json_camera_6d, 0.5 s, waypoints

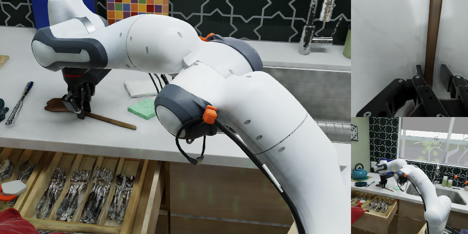R -261 -15 1244, 2 80 60, -39 56 -73, 32. Camera 1002, 0 -80 -61
{"arm": {"position": [-0.261, -0.015, 1.244], "rotation": [0.922, 0.215, -0.321, -0.386, 0.562, -0.732], "gripper": 0.032}}

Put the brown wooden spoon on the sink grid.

{"arm": {"position": [-0.260, -0.036, 1.228], "rotation": [0.921, 0.229, -0.314, -0.389, 0.561, -0.731], "gripper": 0.000}}
